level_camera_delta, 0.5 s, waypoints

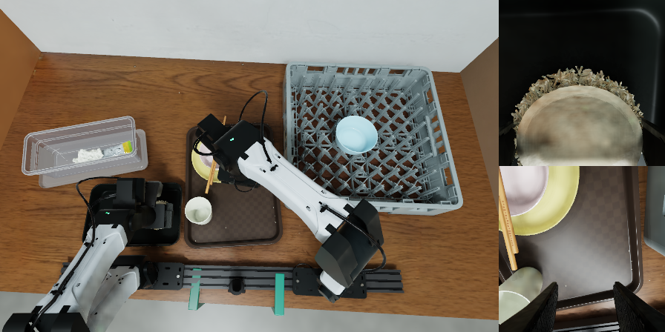R -9 672 218, 5 99 9, 99 -3 -16, 45. L -268 815 149, 5 96 26, 100 -5 -2, 83. Camera 841, 1 94 35, 100 -1 0

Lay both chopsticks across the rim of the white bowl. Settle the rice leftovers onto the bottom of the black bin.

R500500500500500500501 L493506497499499506497
